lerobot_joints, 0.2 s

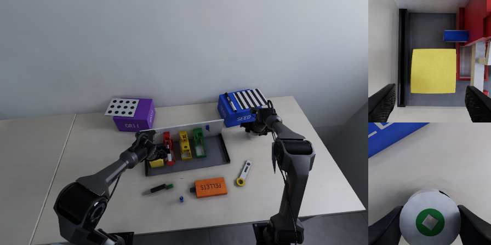R joints -6 125 -92 -4 47 15, 477 -362 44, 24 -9 -97, -32 -95 1, 56. L joints -30 97 -62 14 44 -42, 337 159 116, 35 3 -94, 9 -100 0, 75. Camera -77 17 874, 62 -1 -79, -6 -100 -3
{"right_j1.pos": -5.9, "right_j2.pos": 125.4, "right_j3.pos": -91.8, "right_j4.pos": -3.7, "right_j5.pos": 47.2, "right_j6.pos": 15.1, "right_grip.pos": 56, "left_j1.pos": -29.6, "left_j2.pos": 96.9, "left_j3.pos": -61.8, "left_j4.pos": 13.9, "left_j5.pos": 44.3, "left_j6.pos": -42.3, "left_grip.pos": 75}

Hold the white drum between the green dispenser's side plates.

{"right_j1.pos": -5.9, "right_j2.pos": 124.4, "right_j3.pos": -91.8, "right_j4.pos": -3.6, "right_j5.pos": 47.9, "right_j6.pos": 15.0, "right_grip.pos": 29, "left_j1.pos": -29.6, "left_j2.pos": 96.9, "left_j3.pos": -61.8, "left_j4.pos": 13.9, "left_j5.pos": 44.3, "left_j6.pos": -42.3, "left_grip.pos": 76}
